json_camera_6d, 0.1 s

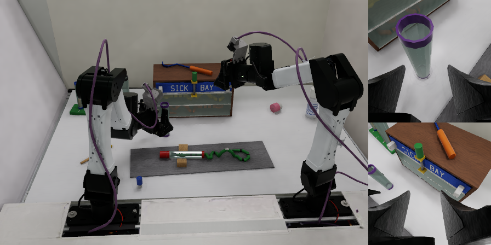R 132 -151 1335, -66 -19 72, 74 -34 58, 52. L -75 3 1375, 66 -19 73, 74 36 -57, 72. Camera 822, 0 -84 -55
{"right": {"position": [0.132, -0.151, 1.335], "rotation": [-0.132, -0.921, -0.367, 0.737, -0.339, 0.585], "gripper": 0.052}, "left": {"position": [-0.075, 0.003, 1.375], "rotation": [0.153, -0.915, -0.374, 0.736, 0.358, -0.574], "gripper": 0.072}}

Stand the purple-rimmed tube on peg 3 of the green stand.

{"right": {"position": [0.132, -0.151, 1.335], "rotation": [-0.132, -0.921, -0.367, 0.737, -0.339, 0.585], "gripper": 0.053}, "left": {"position": [-0.071, -0.014, 1.382], "rotation": [0.124, -0.902, -0.413, 0.754, 0.356, -0.552], "gripper": 0.071}}
